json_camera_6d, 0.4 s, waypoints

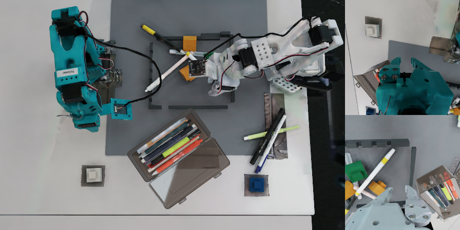R 86 -59 803, -32 24 92, 0 97 -26, 19. L -164 22 764, 5 31 95, -11 -94 31, 18. Camera 863, -4 -16 -99
{"right": {"position": [0.086, -0.059, 0.803], "rotation": [0.947, 0.082, 0.311, 0.000, 0.967, -0.255], "gripper": 0.019}, "left": {"position": [-0.164, 0.022, 0.764], "rotation": [-0.992, 0.122, 0.007, -0.114, -0.943, 0.314], "gripper": 0.018}}

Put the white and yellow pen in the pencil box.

{"right": {"position": [0.109, -0.085, 0.822], "rotation": [0.859, 0.479, 0.181, -0.411, 0.856, -0.313], "gripper": 0.020}, "left": {"position": [-0.164, 0.022, 0.764], "rotation": [-0.992, 0.122, 0.007, -0.114, -0.942, 0.314], "gripper": 0.019}}
